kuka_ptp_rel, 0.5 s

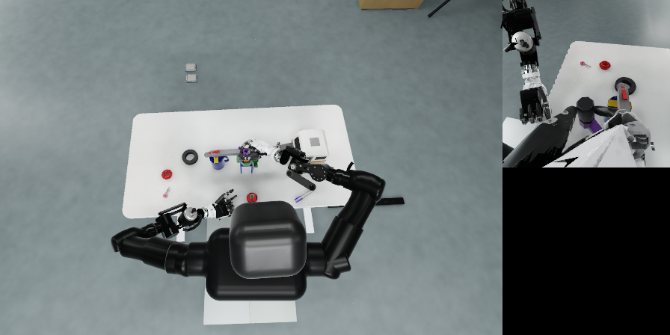R joints 100 -31 -13 99 -19 -11 -10, 402 56 272, -19 85 -50, 98 22 0, 20, tips -17 121 198, -18 161 214, -29 117 165, -49 121 160, -70 124 156. L joints -19 49 -23 -113 -42 14 4, 288 91 77, 73 -68 5, -8 -16 -98, 69, tips 16 87 206, 18 183 206, 30 114 158, 51 119 153, 72 125 149. Camera 2 26 1207, 35 -1 -94, 0 -100 1

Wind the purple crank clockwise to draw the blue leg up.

R: PTP_REL {A1 -0.97, A2 7.72, A3 0.85, A4 -15.52, A5 1.08, A6 7.48, A7 2.10}
R: GRIP(0.0)
L: PTP_REL {A1 -8.13, A2 3.90, A3 2.24, A4 3.13, A5 13.33, A6 2.14, A7 5.92}
L: GRIP(82.1)
L: SET_thumb({thumb_x -0.3, thumb_y -2.8, thumb_z -0.5})
L: SET_index({index_x -0.6, index_y 2.6, index_z -1.0})
